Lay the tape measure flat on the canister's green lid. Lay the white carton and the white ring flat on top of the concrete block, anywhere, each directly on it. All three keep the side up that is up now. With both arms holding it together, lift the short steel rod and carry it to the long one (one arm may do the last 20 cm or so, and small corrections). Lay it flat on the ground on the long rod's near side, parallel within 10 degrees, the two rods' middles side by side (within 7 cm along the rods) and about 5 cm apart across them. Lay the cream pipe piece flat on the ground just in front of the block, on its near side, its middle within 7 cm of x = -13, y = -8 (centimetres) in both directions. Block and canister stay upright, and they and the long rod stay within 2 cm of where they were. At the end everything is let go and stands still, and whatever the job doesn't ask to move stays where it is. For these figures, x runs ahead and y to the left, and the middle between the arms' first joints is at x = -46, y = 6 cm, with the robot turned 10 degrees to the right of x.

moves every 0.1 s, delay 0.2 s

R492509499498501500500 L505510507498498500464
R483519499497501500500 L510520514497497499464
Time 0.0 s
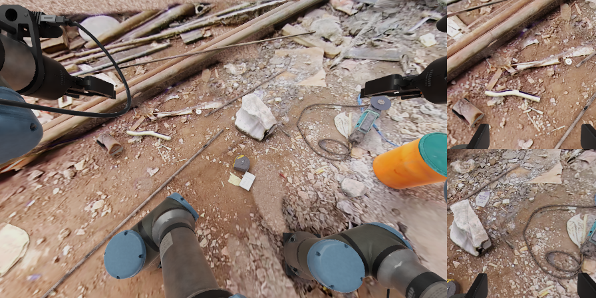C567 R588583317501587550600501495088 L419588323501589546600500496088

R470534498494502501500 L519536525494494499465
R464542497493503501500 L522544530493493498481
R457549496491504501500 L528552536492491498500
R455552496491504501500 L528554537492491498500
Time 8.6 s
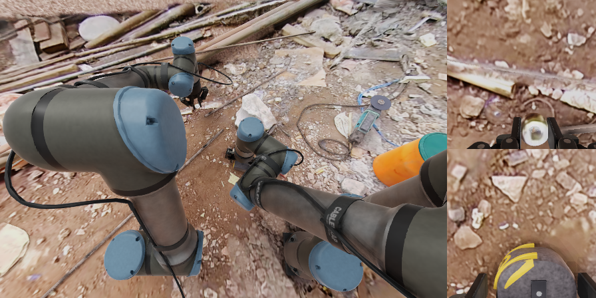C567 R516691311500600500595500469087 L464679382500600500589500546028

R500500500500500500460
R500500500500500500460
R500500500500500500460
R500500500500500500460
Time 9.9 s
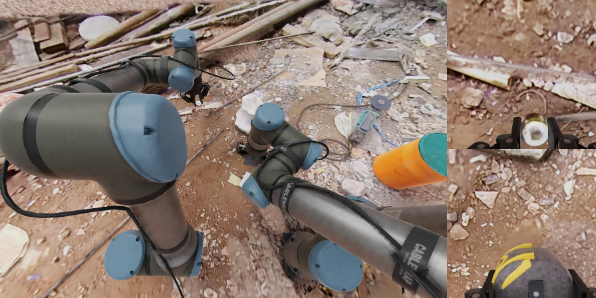C567 R532670310501600500595499469069 L468670381500600500589500546028

R567465497 L530482498
R568467497 L532483498
R570470497 L533486498
R571471496 L534487498
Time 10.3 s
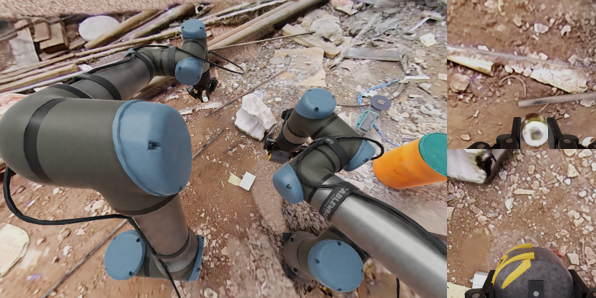C567 R556657308501600500595499469069 L478664381500600500589500546028

R571473496 L534489498
R571474496 L535491497
R572475497 L535492498
R573476496 L535494498
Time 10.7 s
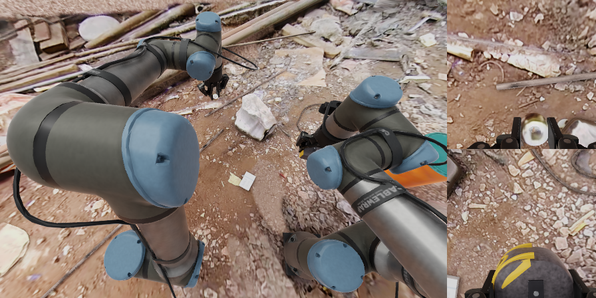C567 R582647307500600500595500469069 L490659380500600500589500546028

R573478496 L535495498
R573480496 L535496497
R573481496 L536496497
R574482496 L536498498
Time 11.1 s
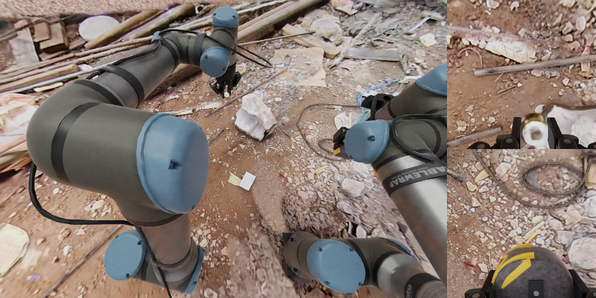C567 R608639306500600500595500469069 L503656380500600500589500546028

R574483495 L536499498
R575485495 L536501498
R574486495 L535502497
R575488496 L534504498
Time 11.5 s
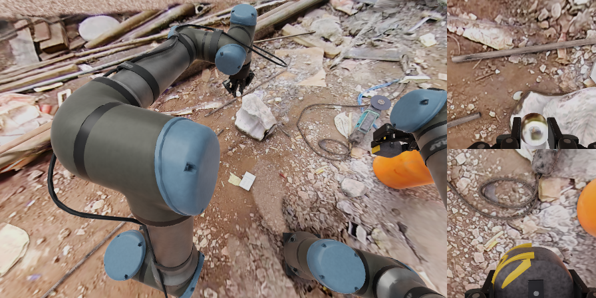C567 R635633304500600500595500469069 L516654379500600500589500546028

R575490496 L530506498
R576492495 L527508498
R571497495 L521510498
R567501496 L518512498
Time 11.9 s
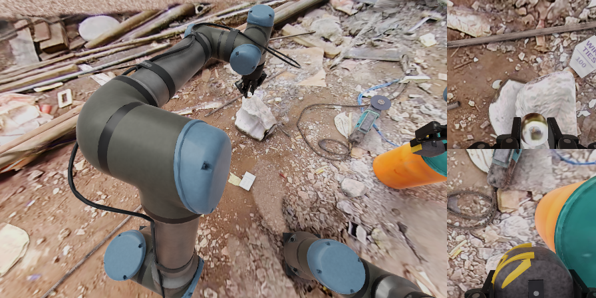C567 R665630303500600500595500469069 L528656379500600500589500546028

R548510497 L511513499
R535515498 L508512499
R514512499 L503508500
R507505499 L502506499
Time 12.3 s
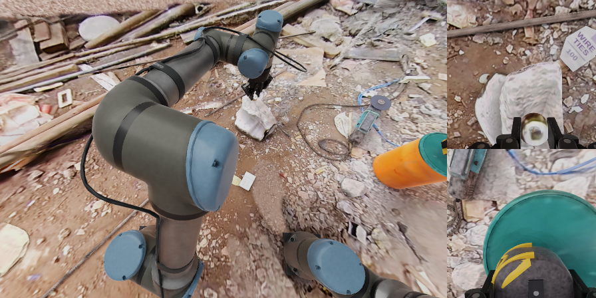C567 R682633301500600500595500469069 L532659378500600500589500546028

R501498500 L500504499
L500503499
L500503499
L501502500
L501502500
L500502500
L500502499
L500502499
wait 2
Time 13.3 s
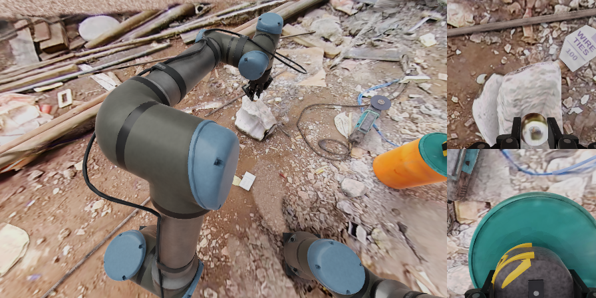C567 R683634301500600500595500469069 L532660378500600500589500546028

hold
R501506500 L500507500
R502511499 L500512499
R502512499 L500512499
R501509499 L500508499
R500505500500500501519 L500504500499500501522
R500504500500500501519 L500503500499500501522
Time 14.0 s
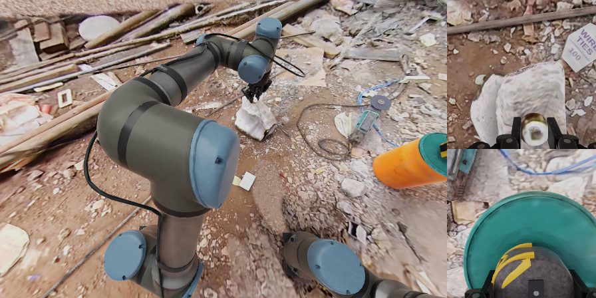C567 R683636301500600500595500469069 L532663378500600500589500546028

R500503500500500501519 L500501500499500500522
R500502500500500500515 L500500500500500500516
R500502500
hold
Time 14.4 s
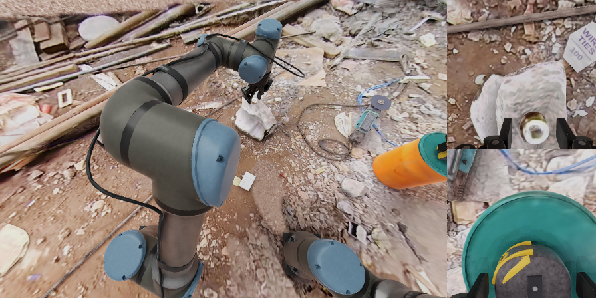C567 R683637301500600500595500469088 L532664378500600499589500546050

hold
hold
R499488500 L499488500
R499475500 L498477500
R498461503 L482473497500496500500
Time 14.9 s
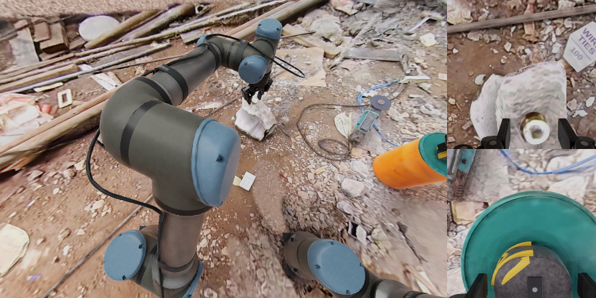C567 R683635301500600500595500469088 L532662378499600499589501546050

R497458505 L466479494501493500500
R487461521500502500500 L445489489500488500500
R477468534500504500500 L437494487501487500500
R465482551500506500500 L430500486500485500500
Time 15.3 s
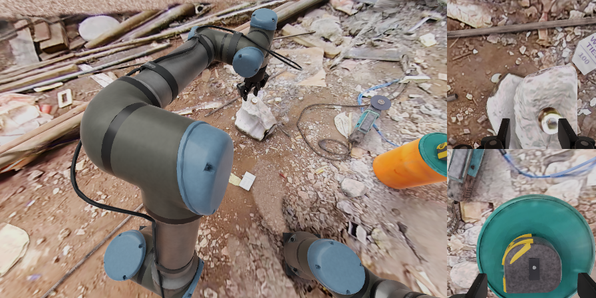C567 R681621305500600500595500468088 L519656375499600499584501554050

R462491556500507500500 L430503485500485500500
R459502560500507500500 L430506486500485500500
R459506560500508500500 L430507485500485500500
R459511560500507500500 L430509485501485500500
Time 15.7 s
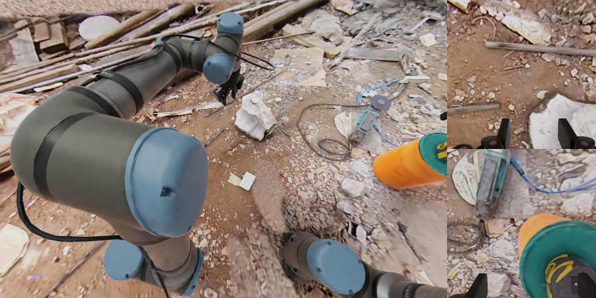C567 R669618322500600500592500461088 L496657371499600499574501567050

R460512560500507500500 L430509485500485500500
R460515560500507501500 L430510485501485500500
R460517559500508501500 L430510486500485500500
R460519559500508500500 L430512485500485500500
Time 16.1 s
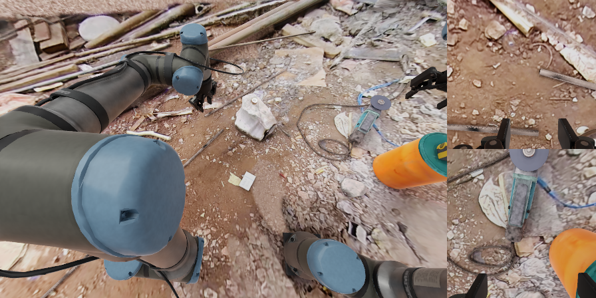C567 R654622344500600500588500453088 L471660365499600499560501580050

R460520559500507500500 L430512486500485500500
R463520555500506500500 L430513485501485500500
R466520550500506500500 L431514485501485500500
R474518538500505500500 L431515485500485500500
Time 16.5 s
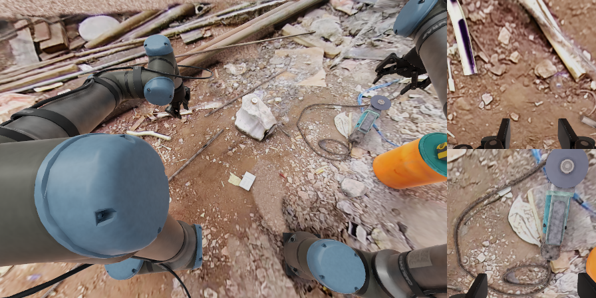C567 R639630367500600500583500444088 L443665359499600500542500591050

R480516530500504500500 L431515485500485500500
R490509515 L435514486500486500500
R495504507 L440514487500487500500
L454512490500490500500
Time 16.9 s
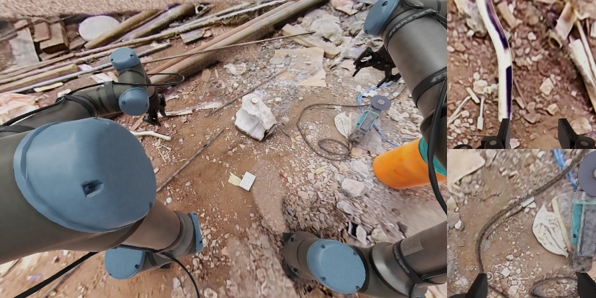C567 R632635376500600500580500440088 L419670354500600500524500597050

L465512492500493500500
L483507496500497500500
L493504498
hold
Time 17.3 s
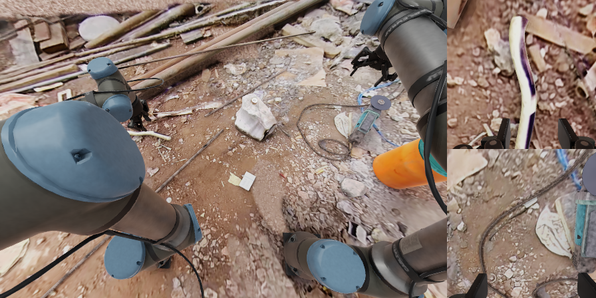C567 R632635376500600500580500440088 L407674352500600500516500599050

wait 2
L499512499
L499523499
L499533499
L499535500
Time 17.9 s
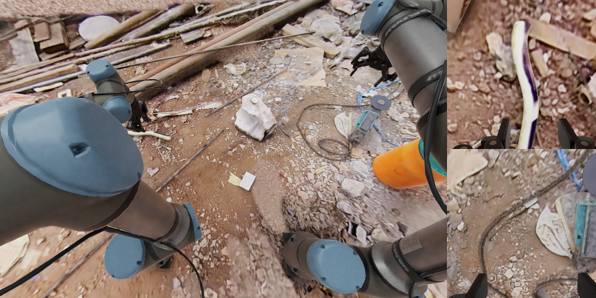C567 R632635376500600500580500440088 L407679351500600500516500599050

L499531500
L499524500
L499514500
L499510499
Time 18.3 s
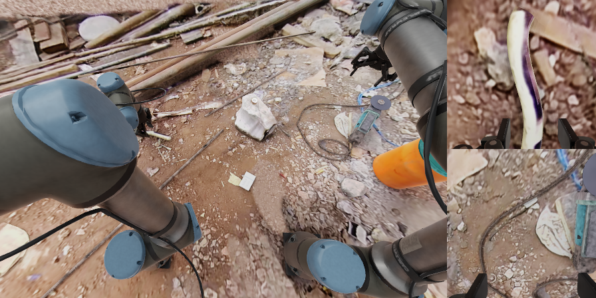C567 R632635376500600500580500440088 L407689352500600500516500599050

L499504499
L500502499
hold
hold
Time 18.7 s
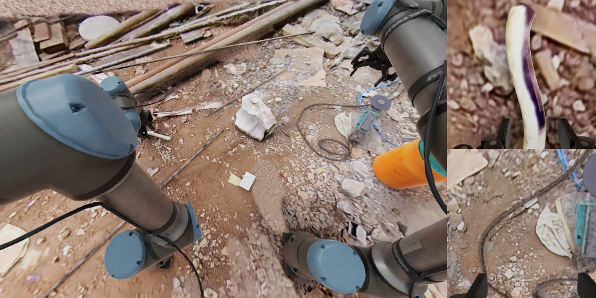C567 R632635376500600500580500440088 L407691351500600500516500599050

L500500500500500500460
L500500500500500500460
L500500500500500500460
L500500500500500500466
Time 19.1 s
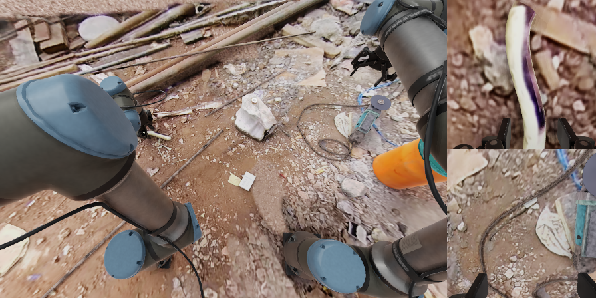C567 R632635376500600500580500440088 L407691351500600500516500599029

L500500500500500500476
L500500500500500500477
L506490498500500500477
L512481497
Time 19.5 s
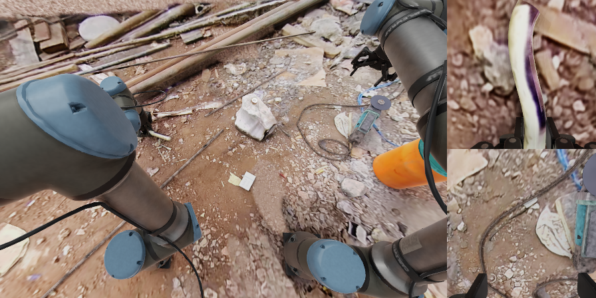C567 R632635376500600500580500440088 L407691351500600500516500599024

L533477491500501500490
L549481487500502500490
L565486482500503500490
L569488482500503500490
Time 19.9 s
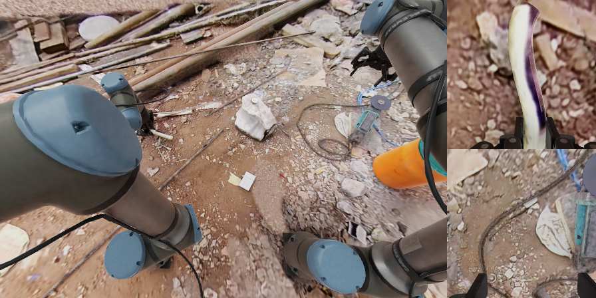C567 R632635376500600500580500440088 L417684349500600499517501598024

L573491481500503499490
L573492481501503499490
L573494480501503500490
L573495480500503500490
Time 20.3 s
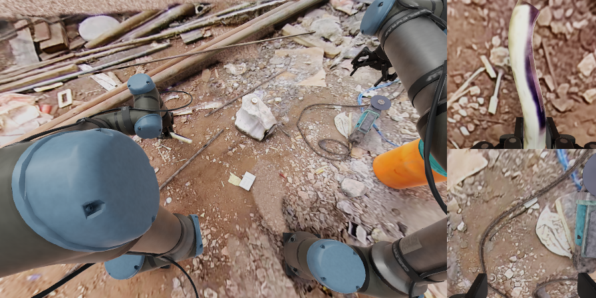C567 R632635376500600500580500440088 L442681342500600499521500598024

L572496481500503500490
L572497481
L573497482501503500490
L573498482500503500490
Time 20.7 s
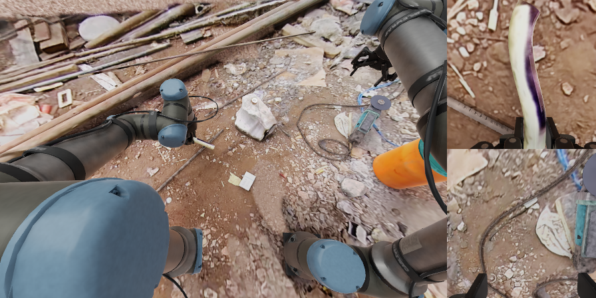C567 R632635376500600500580500440088 L469680335500600500525500597024

L573500481500504500490
L573502481
L573504481500503500490
L573505482500503500490
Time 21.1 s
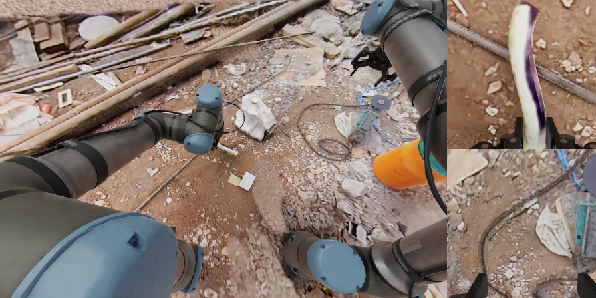C567 R632635376500600500580500440088 L498680327500600500529500596024

L569508482500503500490
L564511483500503500490
L546516488
L533518492
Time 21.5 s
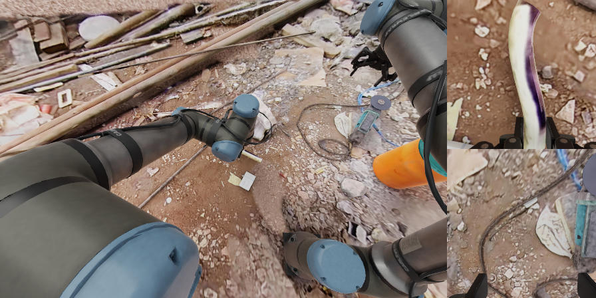C567 R632635376500600500580500440088 L522683321499600500532500595024

L515512496
L507505499
L501499501
hold
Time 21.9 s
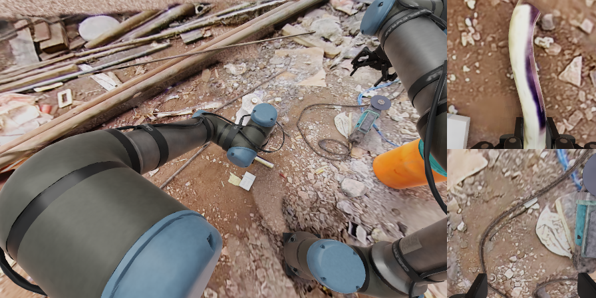C567 R632635376500600500580500440088 L528687319499600500533500594023

L501504500
L500510500
L500510500
L500507499
L500503500500500499522
L500502500500500499522
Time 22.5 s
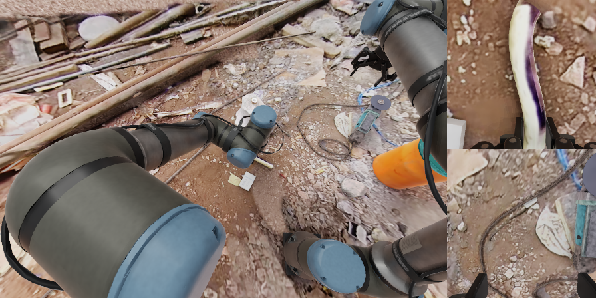C567 R632635376500600500580500440088 L528689319499600500533500594023

L500501500500500499522
L500500500500500500515
hold
hold
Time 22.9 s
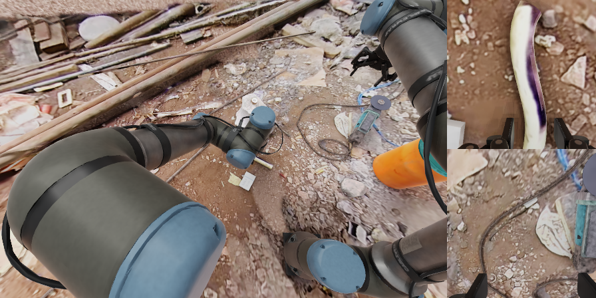C567 R632635376500600500580500440088 L528690319500600500533500594045

hold
L500486500
L500473500
L500460496500509500500
L499458491500518500500
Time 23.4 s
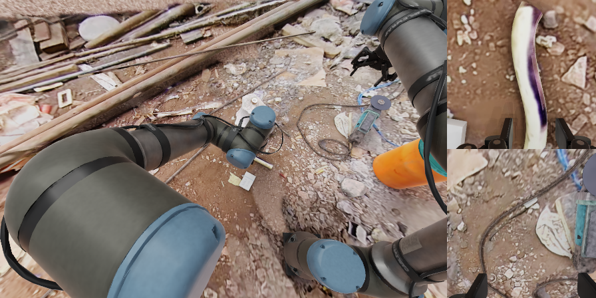C567 R632635376500600500580500440088 L528686319500600500533500594045

L497465485500528500523
L496475483501532500523
L496486481501535500523
L496490480500535500510
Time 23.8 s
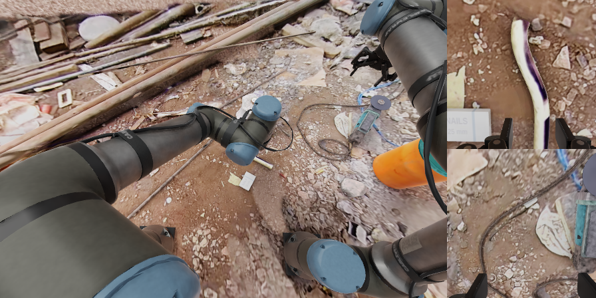C567 R632635376500600500580500440088 L527673314500600500563500578063

L496494480500534500500
L496495481500534500500
L496498481500535500500
L496498481500535500500
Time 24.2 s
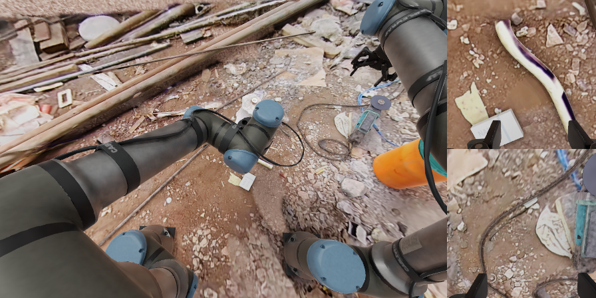C567 R632635376500600500580500440088 L526671308500600500587500549068

L495501480500535500500
L496501480500534500500
L496503481500535500500
L496503481500535500500
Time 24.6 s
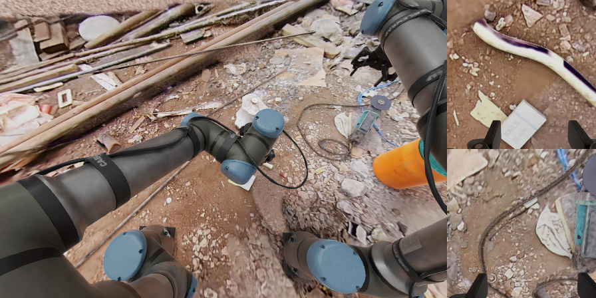C567 R632635376500600500580500440088 L524671300500600500600500501068

L496505482500533499500
L497505482500531499500
L498506486500524500500
L498506489500519500500
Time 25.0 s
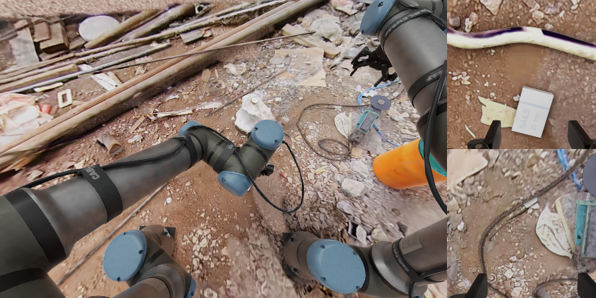C567 R632635376500600500580500440088 L523673293500600500592500461068

L499504495500509500500
L499503497500504500500
hold
hold
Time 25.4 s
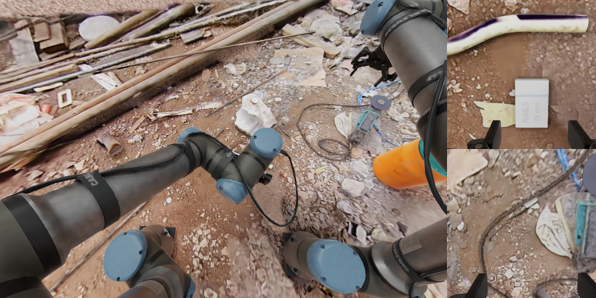C567 R632635376500600500580500440088 L522674291500600500587500450068

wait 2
L500511501
L500522501
L500534501
L500536501
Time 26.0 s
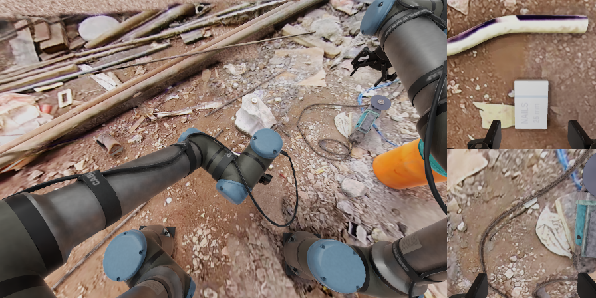C567 R632635376500600500580500440088 L523679292500600500587500450068

L500532501
L500524501
L500515500
L499510500
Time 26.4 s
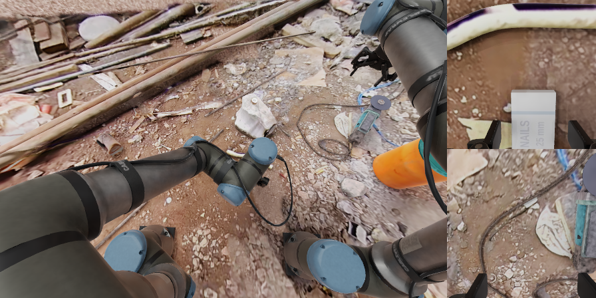C567 R632635376500600500580500440088 L523689292500600500587500450068

L499504500
hold
hold
hold
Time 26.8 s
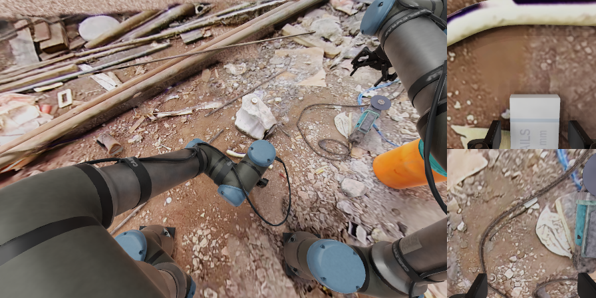C567 R632635376500600500580500440088 L523691292500600500587500450068

L500500500500500500460
L500500500500501500460
L500500500500500500460
L500500500500500500460
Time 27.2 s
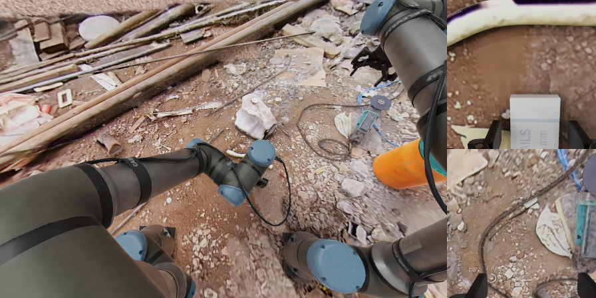C567 R632635376500600500580500440088 L523691292500600500587500450049

L500500500500500500460
L500500500500500500460
L500488501500500500460
L500477501
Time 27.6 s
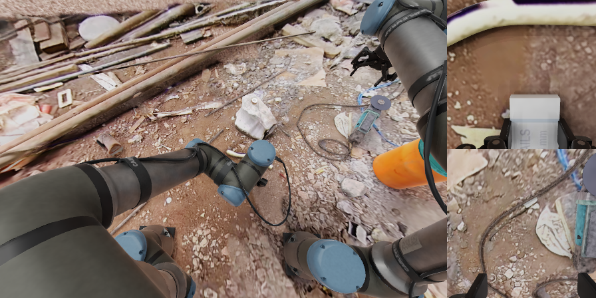C567 R632635376500600500580500440088 L523691292500600500587500450046

L502458508500497500490
L504450514500495500490
L509446530501489499490
L511448539501485499490
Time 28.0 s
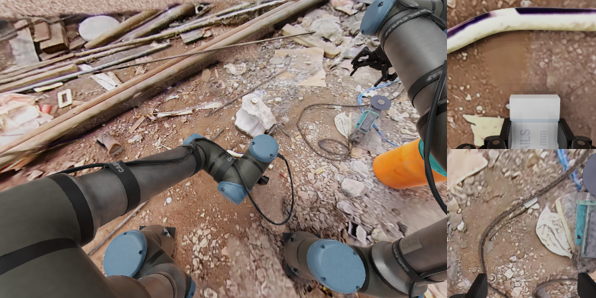C567 R632635376500600500580500440088 L523679294500600499588500453046

L514456551500480500490
L516463555500479500490
L518474561500477500490
L518480562500477500490
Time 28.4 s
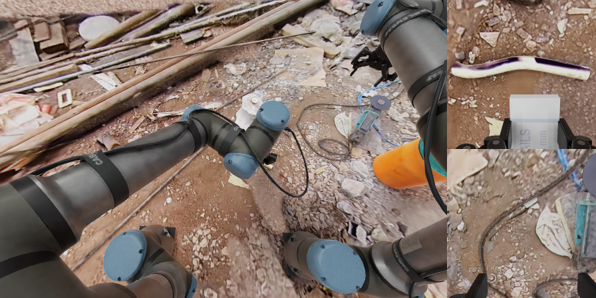C567 R632635376500600500580500440088 L528661313500600500597500476046

L518487565499476500490
L518491565499476500490
L518496566500475499490
L518499565500475500490
